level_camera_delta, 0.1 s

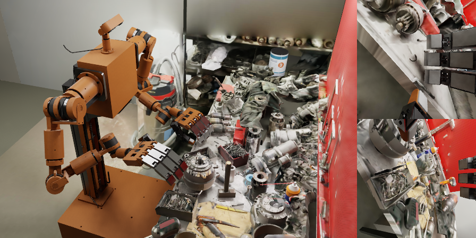R -40 1072 1202, 60 80 4, -3 -3 100, 114, tips -129 -32 147, -226 -161 109, -205 -195 105, -177 -220 91. L 105 1272 1634, 35 94 0, 92 -35 -17, 27, tips -134 65 124, -123 96 122, -99 122 122, -76 146 111. Camera 1281, 0 56 83, 100 0 0

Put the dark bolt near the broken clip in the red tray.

R500500500t500500500i501501501m501500501r500500500 L500502500500500500492t500501499i506494497m507492497r506493497
